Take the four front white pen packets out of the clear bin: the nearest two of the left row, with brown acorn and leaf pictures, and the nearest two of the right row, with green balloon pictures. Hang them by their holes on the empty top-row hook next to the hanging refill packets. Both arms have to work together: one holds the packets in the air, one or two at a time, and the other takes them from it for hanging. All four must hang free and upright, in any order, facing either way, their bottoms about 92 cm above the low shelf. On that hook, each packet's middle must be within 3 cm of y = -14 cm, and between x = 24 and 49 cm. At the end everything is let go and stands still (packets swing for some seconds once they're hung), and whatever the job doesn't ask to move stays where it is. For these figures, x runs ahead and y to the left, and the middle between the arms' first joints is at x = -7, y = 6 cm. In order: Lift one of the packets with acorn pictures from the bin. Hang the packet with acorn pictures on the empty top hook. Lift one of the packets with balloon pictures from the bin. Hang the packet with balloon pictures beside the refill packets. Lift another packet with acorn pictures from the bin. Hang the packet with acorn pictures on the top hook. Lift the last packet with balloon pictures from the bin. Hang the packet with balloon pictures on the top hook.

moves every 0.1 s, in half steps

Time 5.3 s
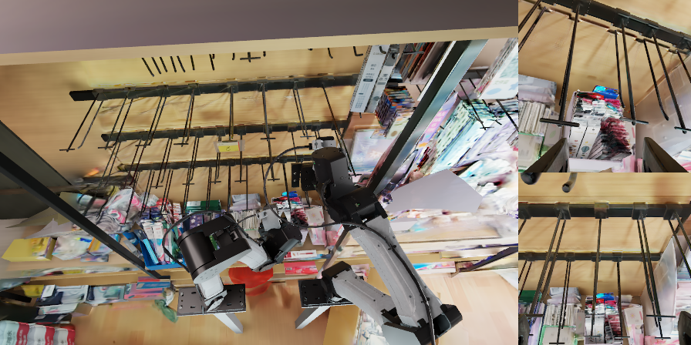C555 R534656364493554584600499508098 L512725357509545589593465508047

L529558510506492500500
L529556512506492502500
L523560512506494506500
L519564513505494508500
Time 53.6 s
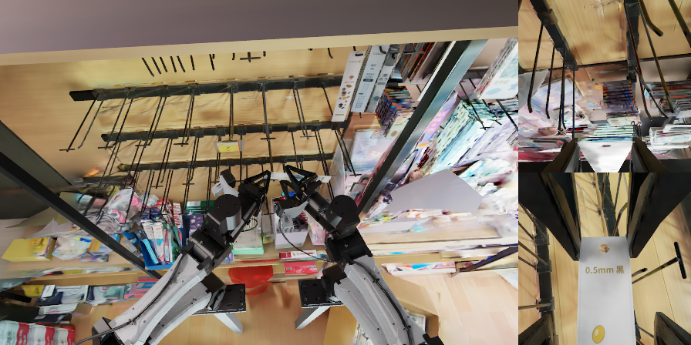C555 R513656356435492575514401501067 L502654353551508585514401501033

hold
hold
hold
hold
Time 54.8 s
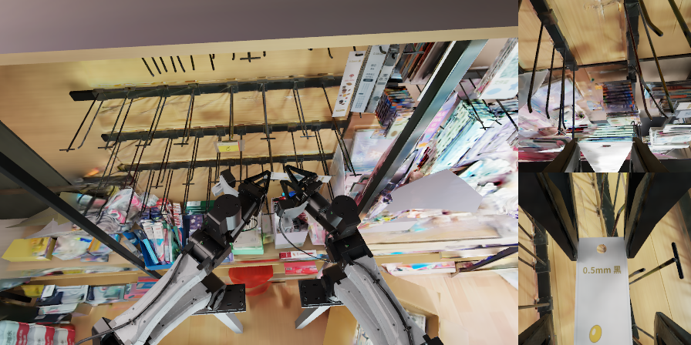C555 R513656356435492575514401501067 L502654353551508585514401501033

hold
hold
hold
hold
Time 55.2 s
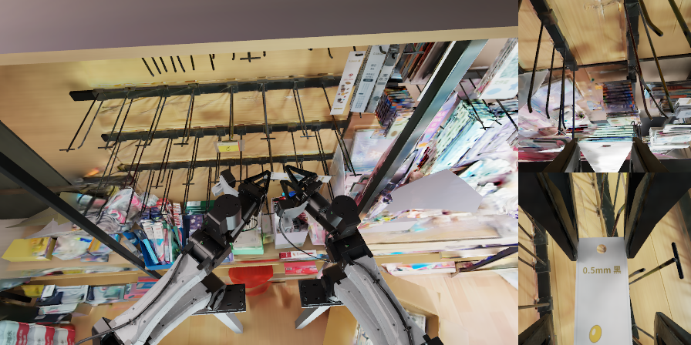C555 R513656356435492575514401501067 L502654353551508585514401501033

hold
R500500500500500500483
R500500500500500500483
R500500500500500500491
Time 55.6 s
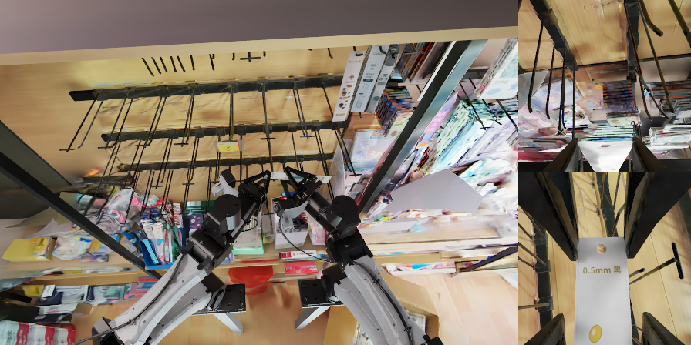C555 R513656356435492575514401501051 L502654353551508585514401501033

hold
hold
hold
R500500500500500500478
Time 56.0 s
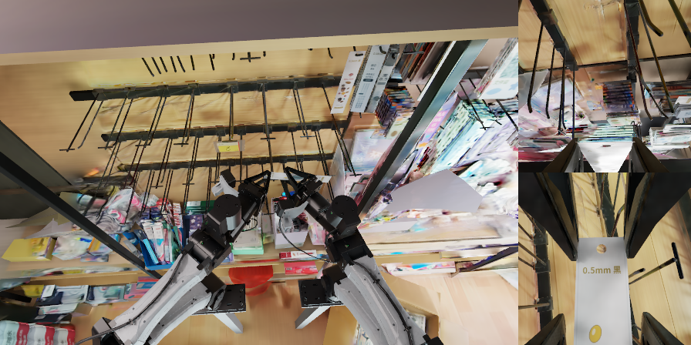C555 R513656356435492575514401501045 L502654353551508585514401501033

R500500500500500500478
R500500500500500500489
R500500500500500500495
R500500500500500500495
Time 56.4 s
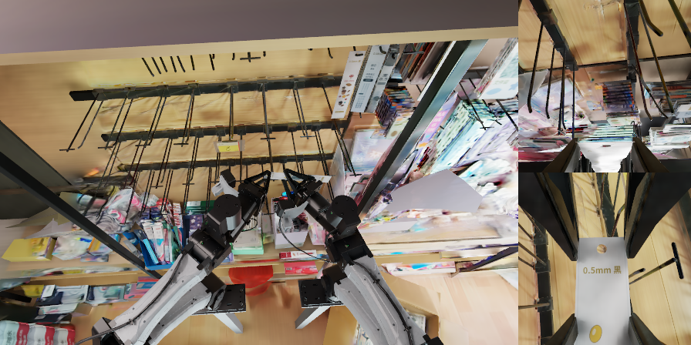C555 R513656356435492575514401501033 L502654353551508585514401501033

R500500500500500500495
R500500500500500500505 L500502500500500500522
L500500500500500500522
L500502500500500500512
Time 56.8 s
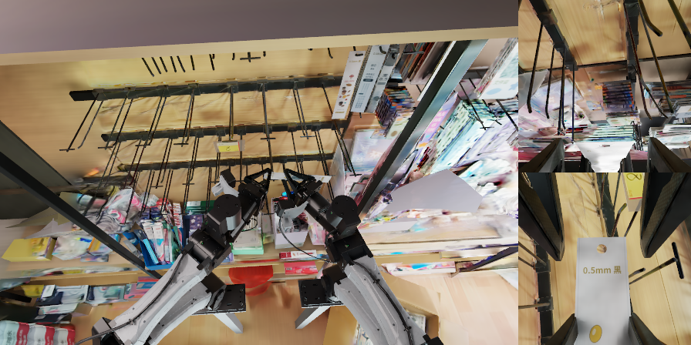C555 R513656356435492575514401501033 L502654353551508585514401501053

hold
hold
hold
R508498499 L486500477
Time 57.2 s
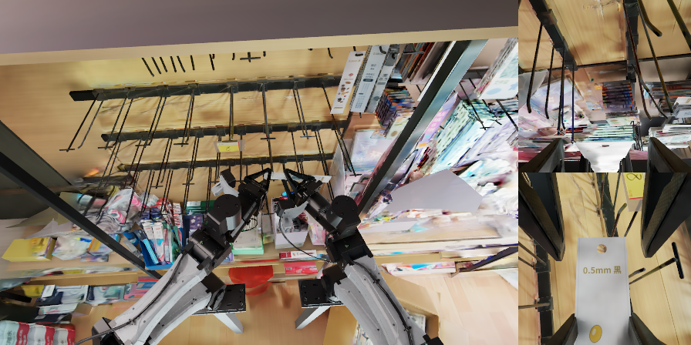C555 R513656356435492575513401501033 L502654353551508585514401501054

R518496495 L471498452
R527482490495506510500 L481528463503496514492
R527468484488508521500 L497550488508490525492
R523466486488510525500 L507578513502486532500
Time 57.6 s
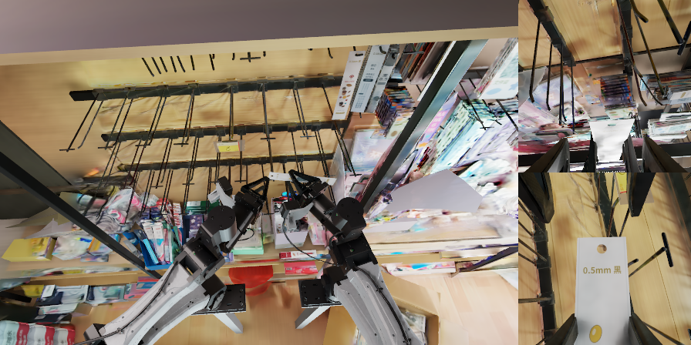C555 R516654353436491577517402504033 L501655347552507585518402497047

R529462492488514529500 L509600521499482540500
R534466496484518533500 L507600521501480542500
R532470498484516531500 L503594518501482540500
R534464500485516535500 L501598518501482542500
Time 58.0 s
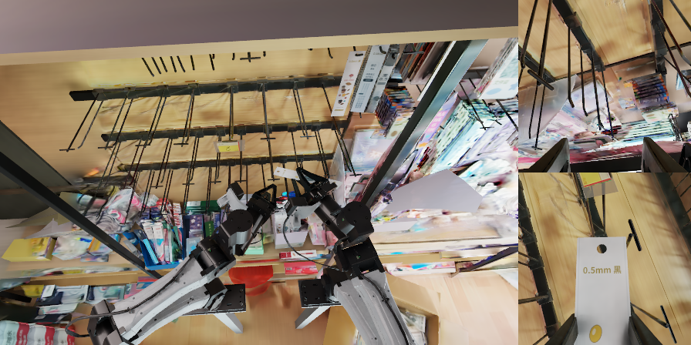C555 R520648351442488581531405508033 L505667350545514588535406497047

R534460502485516537500 L503598518501482542500
R534464504486516533500 L503592514499484540500
R535458509487516535500 L501598514499484544500
R537452515489516539500 L499596512499484544500
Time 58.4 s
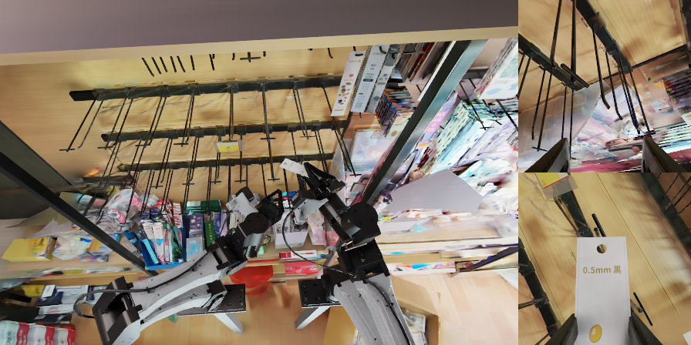C555 R524641351448484584546412511033 L509679353537521590551414499047

R535458519489516535500 L497590510499486542500
R532456524487514537500 L497596510497486544500
R534454531487514539500 L497598510497488544500
R532456528489512537500 L497590508497490540500
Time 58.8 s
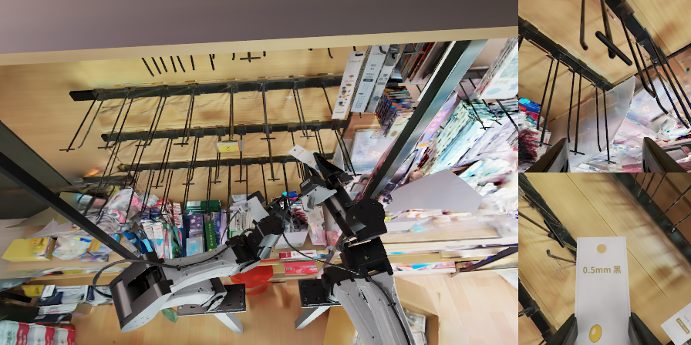C555 R528632353456479587561421512033 L512692355528529591567426502047

R532454526491512537500 L496594506497490542500
R532450526493510540500 L498594506497490544500
R532452528493510538500 L496592506495490544500
R532456528493510538500 L494588506495492540500
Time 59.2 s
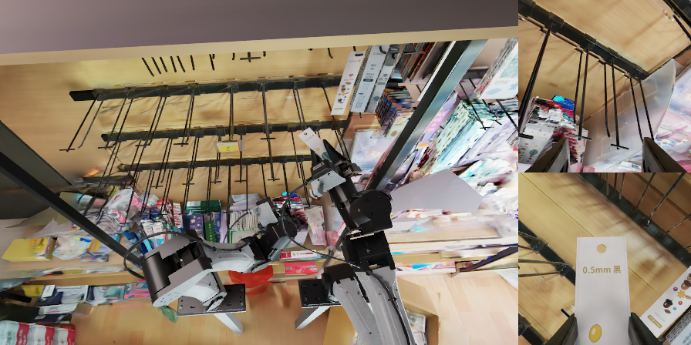C555 R531624355462474589572432511033 L514706356520536591580440506047

R530458526493508538500 L499578508498492534500
R532454526495508538500 L505580510498494534500
R526468522496508530500 L501554508500494526500
R526468522496506530500 L500554506500496522500
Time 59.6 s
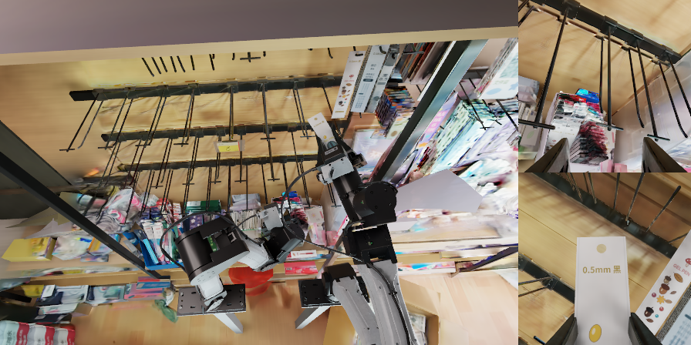C555 R535616357469469590583445510033 L515720358512542590589455509047

R528466524496506532500 L502560506502496522500
R532454526497508536500 L502582506500496528500
R526468522498506528500 L496564502498496524500
R526468522498506530500 L494562502501496520500
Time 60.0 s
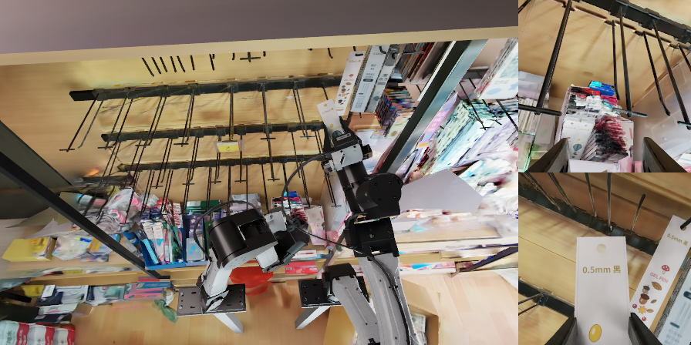C555 R537609359474465590590457509033 L517731359508544590593464509046

R530464524500506532500 L498564504503496518500
R532454526500506534500 L496586502500496524500
R528468522498506528500 L490566499500496522500
R528468522500506530500 L492562499501496520500
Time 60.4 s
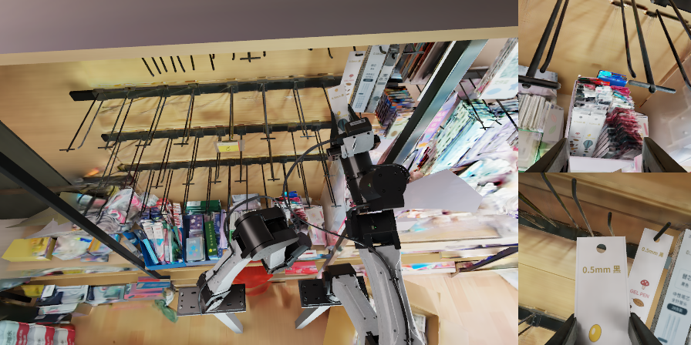C555 R540601361479461590595469509033 L518743360504545589595471510046

R530462522502506532500 L494564502503496518500
R534454527501506536500 L494582502500498522500
R530468522500504528500 L486566497501498520500
R530468522502504530500 L488564497501498520500
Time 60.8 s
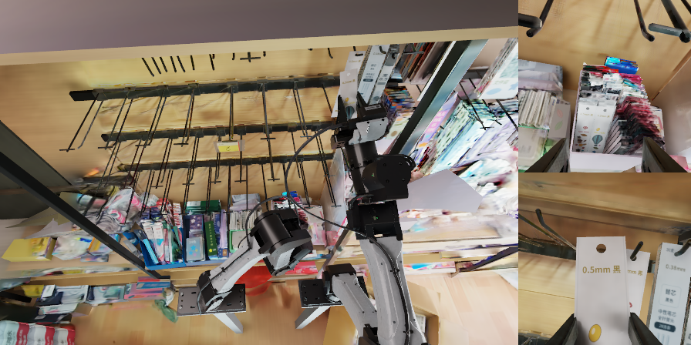C555 R543594363485458589598482508033 L519755360501545589597478510046

R530462522504504530500 L492568499501496520500
R532452524506502534500 L492584499500498524500
R530468522502504528500 L486562497501498520500
R523486516501504520500 L484562499501498520500
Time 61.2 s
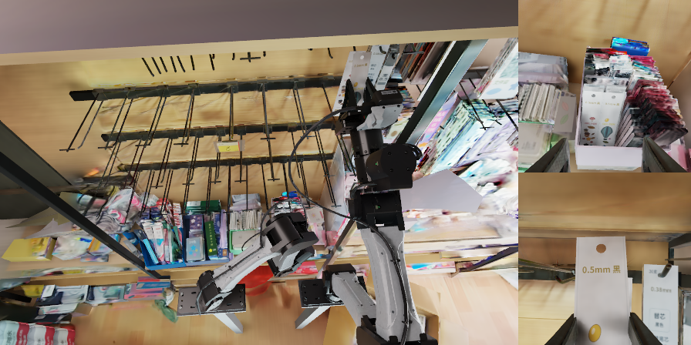C555 R546587366491454588600495508033 L521767361498546589599486509046

R515500511499504512500 L490566503501496520500
R513502509499504508500 L490582505500496522500
R511502509500504506500 L482564501499496520500
R511502509500504504500 L475560514497498520500
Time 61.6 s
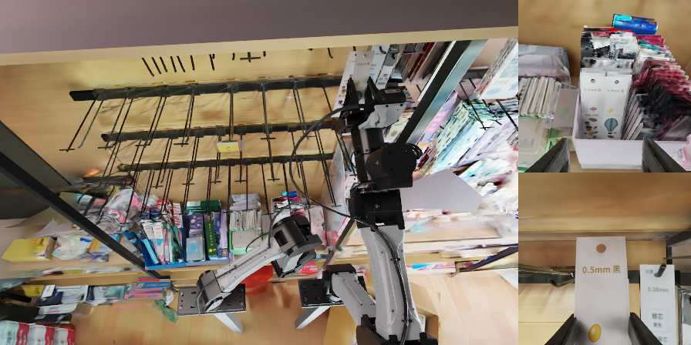C555 R547587366492453588600498508033 L523778363496547588599492509046

R509504509 L476560532497496518500
R506504506 L475572542495498520500
R502502502 L472556530493498518500
L471542540491500511500
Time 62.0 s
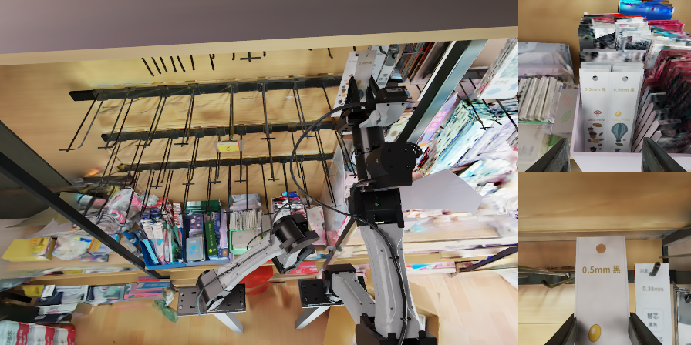C555 R548587367494453588600499506033 L522786369492548588599497510046

L474532550491500507500
L472532558490500505500
L473532546489500507500
L480528525489502507500
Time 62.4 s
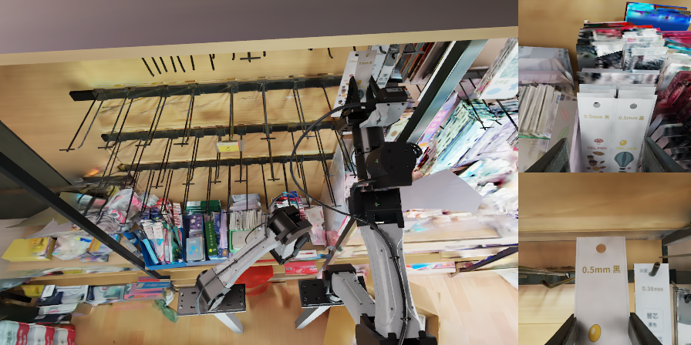C555 R548587367494453588600499506033 L520789379492549586599496512046

L483528517491504507500
L479530513491502507500
L475532512493500508500
L477528510494500506500
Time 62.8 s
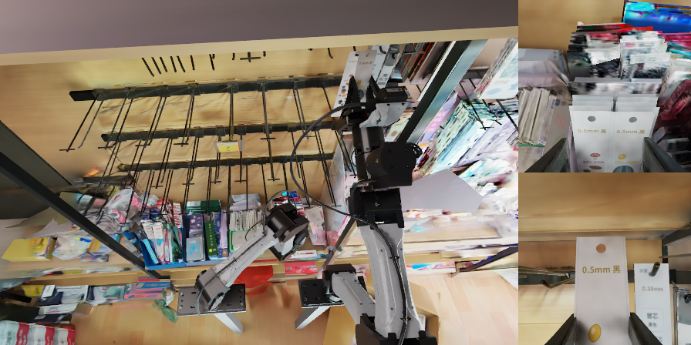C555 R548587367494453588600499506033 L520791383492551586599497511046

L477526508494500506500
L477524506494500506500
L479524509496500506500
L479524507496500506500
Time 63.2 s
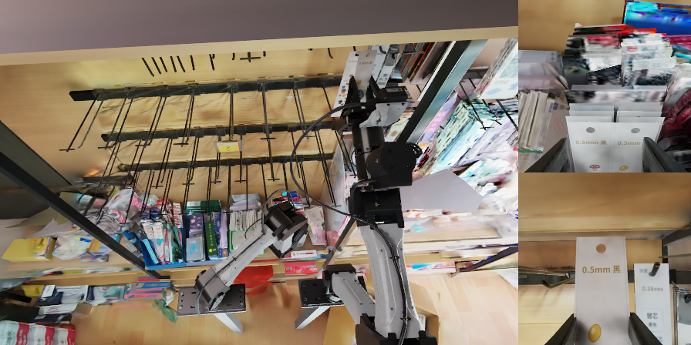C555 R548587367494453588600499506033 L520792386493551586599497510046

L478522502496498506500
L478520496496498506500
L480518495496498506500
L478518492496498506500
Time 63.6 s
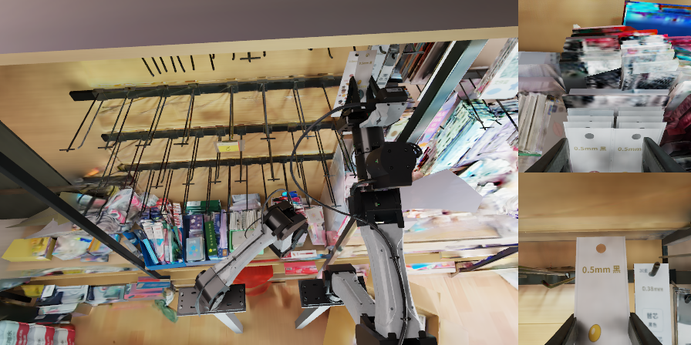C555 R548587367494453588600499506033 L520792387493551586599497510046

L478518492496498506500
L479518490496498506500
L480516493496498504500
L486510493
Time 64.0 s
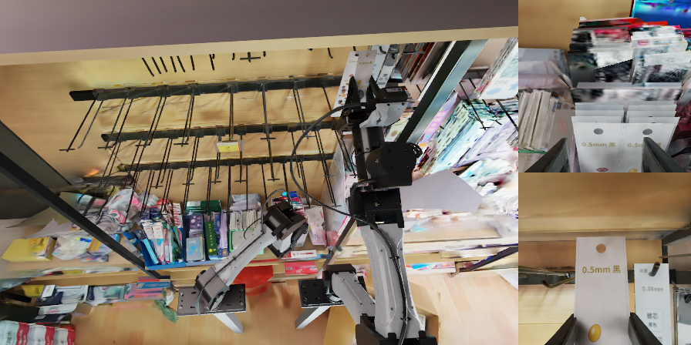C555 R548587367494453588600499506033 L519794386492552585599499510046

L490506495
L494504494
L494504494
L496504496
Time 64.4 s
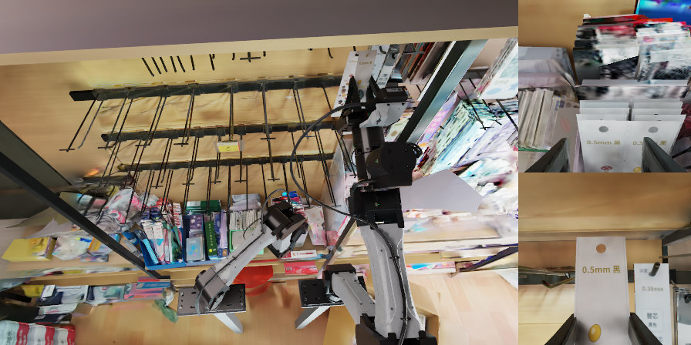C555 R548587367494453588600499506033 L518794386491552585599499511046

hold
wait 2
R503508512496502502500 L496502506500502500500
R506516523494504502500 L491504513502506498500
R506520529492504501500 L491506515
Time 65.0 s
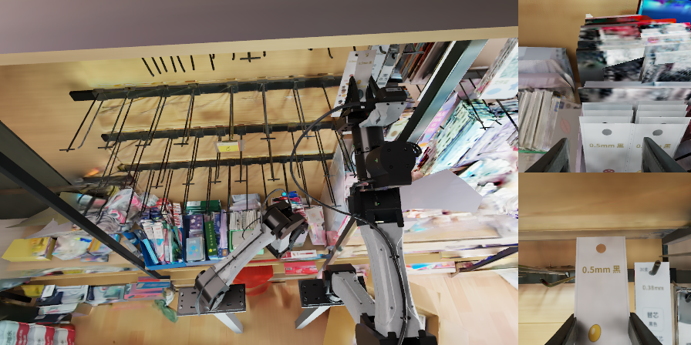C555 R548588368494454589600499506033 L517795387492552585599498510046

R506522532490504501500 L495508514
R504520526492504501500 L503506510
R504518522494504502500 L511498515
R505516518494504502500 L513494517
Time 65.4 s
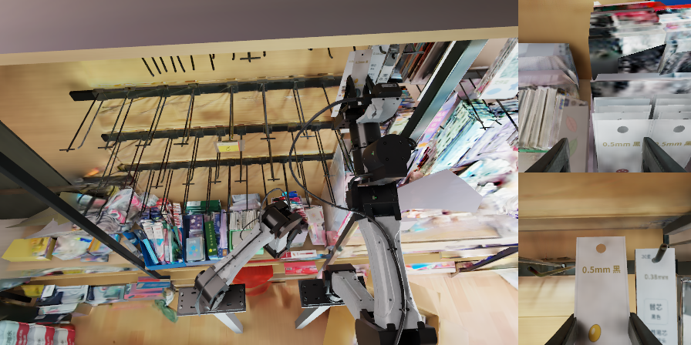C555 R548590372495457590600500506033 L515797387493553584600500509046

R503516518494502502500 L513490515
R503516518494502502500 L511490513
R503516518494502502500 L511490513
R503518520494502502500 L511490513
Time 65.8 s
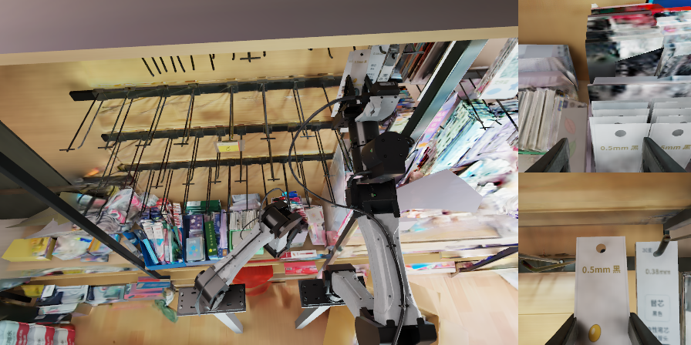C555 R548591373495458591600500505033 L515797388493553584600500508046

R500520522492502499500 L509492511
R502520522492502499500 L507494509
R502522526492502501500 L504496504
R500520522492502501500
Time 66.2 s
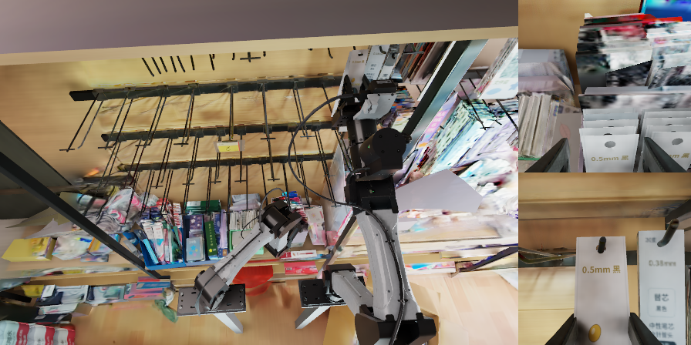C555 R548593376495461592600500505033 L516796389494552585600499508046

R501518520492502501500
R501512510
R501510508
R501510508
R501510508
R501508508
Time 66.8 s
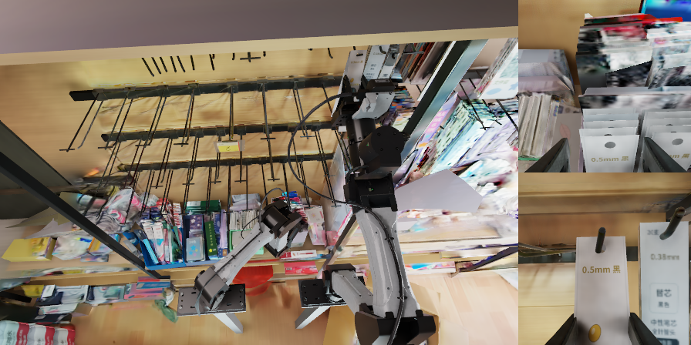C555 R548594377495462592600500505033 L516796389494552585600499508046

R501508508
R502506506
hold
R504502502
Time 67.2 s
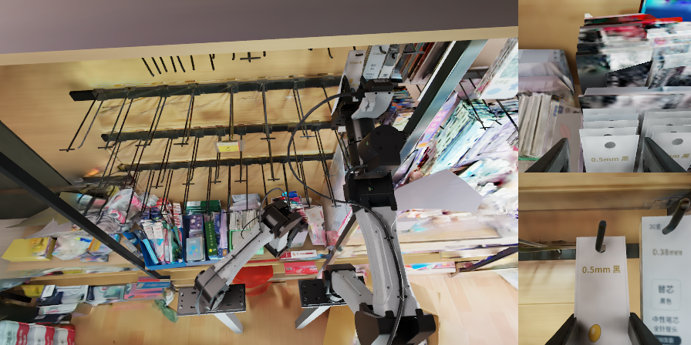C555 R548595378495463593600500505033 L516796389494552585600499508046

R504502502
R504500500
hold
hold
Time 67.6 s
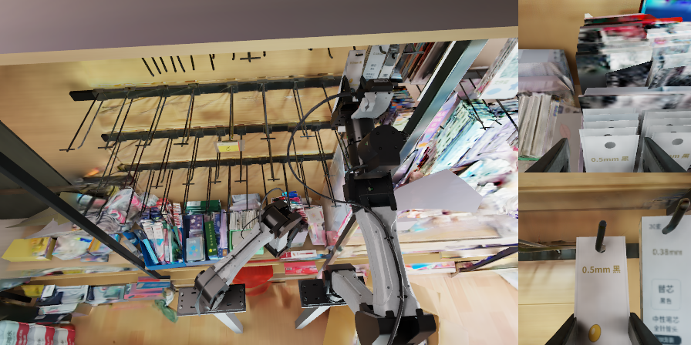C555 R548595378495463593600500505033 L516796389494552585600499508046

hold
hold
hold
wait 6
R502500500502500500514 L500500500500500500482
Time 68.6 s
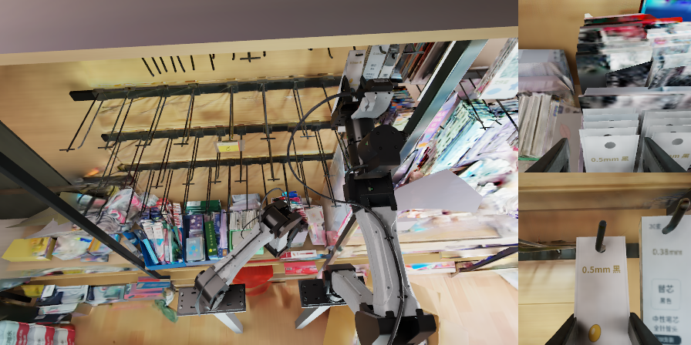C555 R548595378496464593600500504035 L516796389494552585600499508042

R502500500502500500513 L500500500500500500482
R498500500502498498507 L500500500500500500491
R492498495
R492496495502496496500
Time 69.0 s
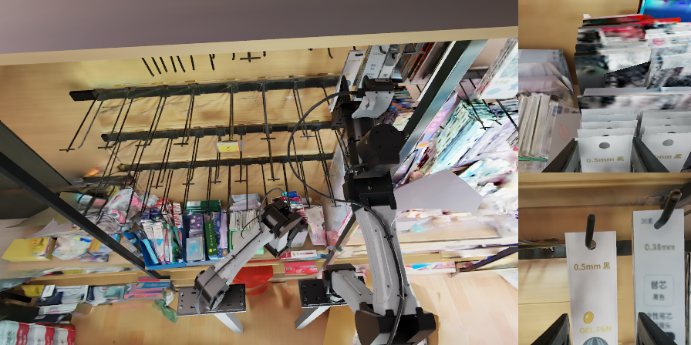C555 R549595379498464593600501502045 L517796389494552585600498508033

R492498495502496496500
R494506468 L501488488504498502506
R496514440 L504476478508498503500
R498508440 L502474478508498503500
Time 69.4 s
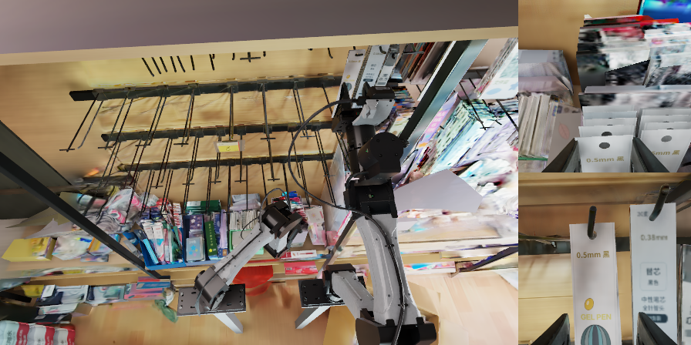C555 R549597373498464593600501502045 L517795388495551586600498507033

R492514437503496492523 L502462470512496503500
R488536443497496484523 L507450460514496503500
R481556461492496475511 L508442442518494503500
R476548472494496470500 L509440432520492503500
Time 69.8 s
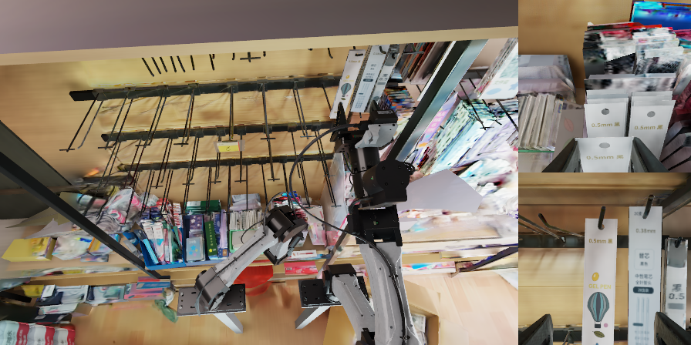C555 R549601363495463593600495503067 L517790380494546589600499507033

R477532482498496472500 L506450446518492501500
R474540494494496470500 L506440450516492501500
R470544494494494468500 L506430450516490499500
R473534492496494472500 L505432458516490499500
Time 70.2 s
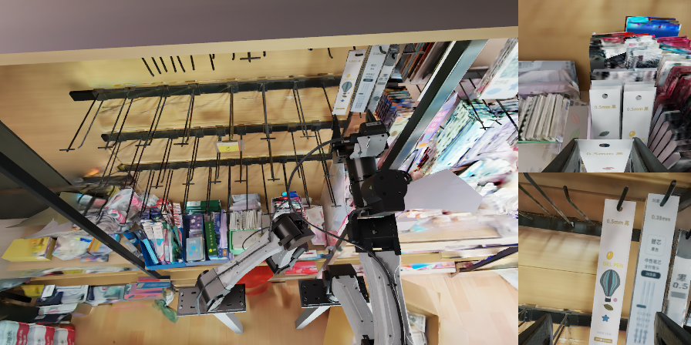C555 R547607361491466594598482504067 L518783371492540591600500508033

R473532492498494474500 L504422472514492499500
R473532492498492474500 L501412480508494499500
R471536492498492472500 L503400482506496498500
R471536490498492470500 L505394486508496497500
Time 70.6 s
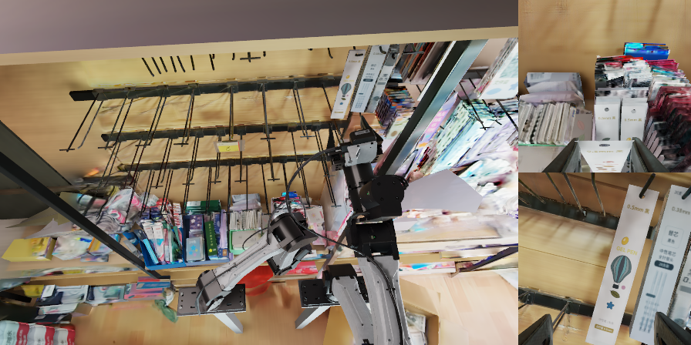C555 R545611360486468594596471505067 L518772368491538592600500510033

R471536490500492470500 L505396486506496496500
R471536490500492472500 L505400488506496496500
R471534490500490472500 L503398486503498492500
R471532490500490472500 L499400480501502488500
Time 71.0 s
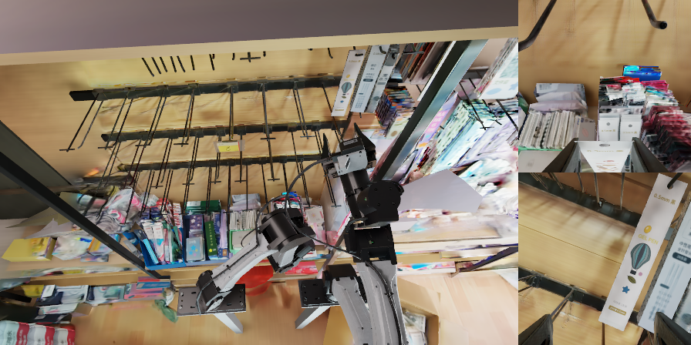C555 R542616359481470594592461506067 L518759366491539592599500510033

R469532490502490472500 L500400478497504486500
R474526492500492478500 L507430482499504486500
R476526492502492478500 L509430485499504480500
R475526490502492476500 L499430480498506478500
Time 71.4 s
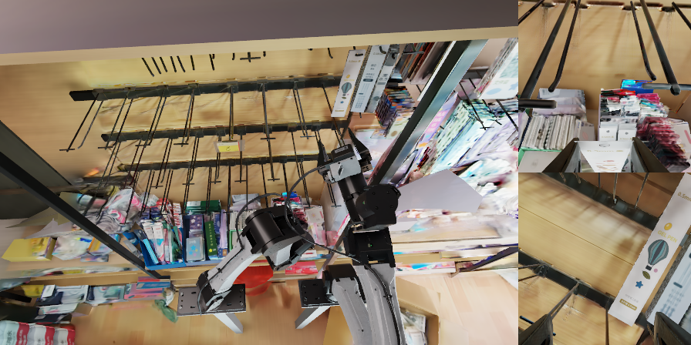C555 R540620358476473593586450508067 L515745363493540591599495510033

R473532488502492474500 L496414478496506472500
R477524490501492480500 L503432486498504476500
R477526490502492478500 L501434488500504474500
R475530490502490476500 L491434483498504472500
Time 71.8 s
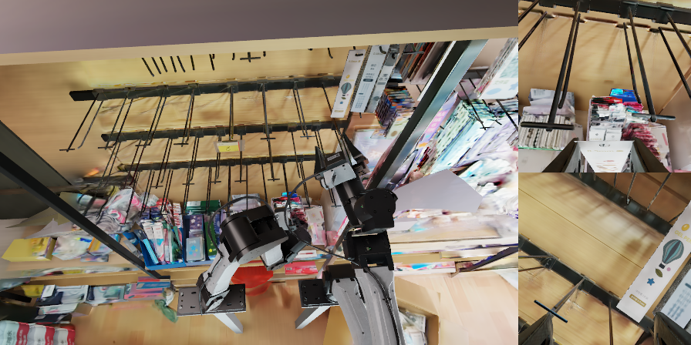C555 R538624357471474592581442509067 L514733361499542591598484508033

R473536488502490474500 L485420481498504470500
R471536488502490472500 L487410487501502462500
R473536488504490472500 L487412489503502460500
R473534488504490472500 L487420489503502462500
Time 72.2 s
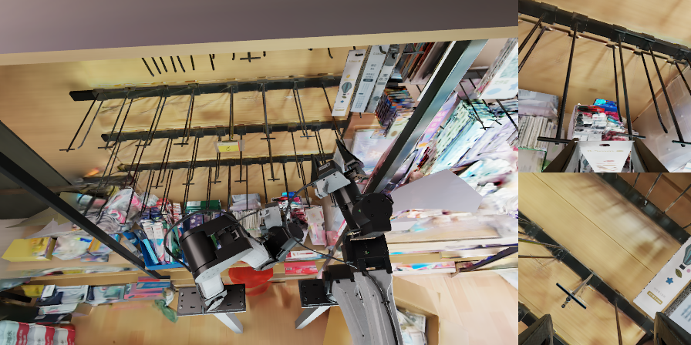C555 R536629356466477591573433510067 L511718359507540592594467507033

R471538488504490472500 L487422489503502462500
R471536486506488470500 L489420489503504460500
R473534488506488472500 L491432489503504464500
R471536486506488472500 L493430489501506462500
